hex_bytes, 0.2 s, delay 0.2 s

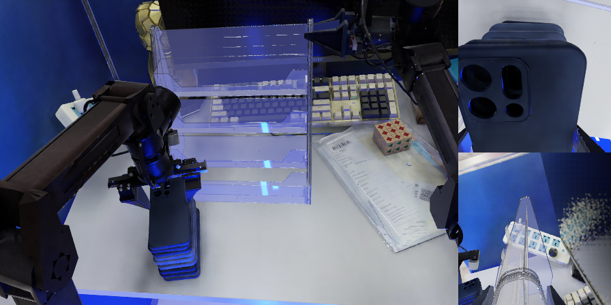R 94 465 693, -99 -4 14, 12 30 95, 41. L -193 636 459, 0 100 -1, 99 0 11, 71. Camera 766, -9 74 66, 99 12 0

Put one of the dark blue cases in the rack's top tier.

800800800800800800B5687D8286AB7D98F581E56C
